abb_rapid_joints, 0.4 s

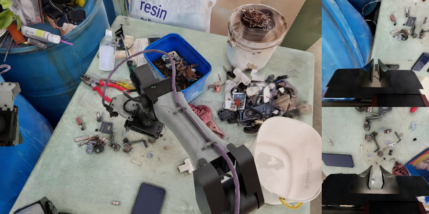R joints 34 100 81 -59 -15 -47, 277 -21 107, 3 33 -94, 99 -13 -2, 22. L joints 33 66 66 -70 13 29, 190 328 179, 41 0 -91, 3 -100 1, 13. Camera -25 -88 815, 49 5 -87, 11 -99 0
T_ROB_R: MoveAbsJ [33.9,100.0,81.2,-58.7,-15.2,-46.8], vmax, fine, tool0;
T_ROB_R: g_MoveTo 21.7;
T_ROB_L: MoveAbsJ [32.7,65.7,66.3,-69.7,12.6,28.7], vmax, fine, tool0;
T_ROB_L: g_MoveTo 13.3;

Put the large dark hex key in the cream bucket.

T_ROB_R: MoveAbsJ [38.9,108.9,85.3,-55.9,-18.2,-57.7], vmax, fine, tool0;
T_ROB_R: g_MoveTo 22.1;
T_ROB_L: MoveAbsJ [32.2,65.2,66.4,-69.9,12.8,29.7], vmax, fine, tool0;
T_ROB_L: g_MoveTo 12.9;
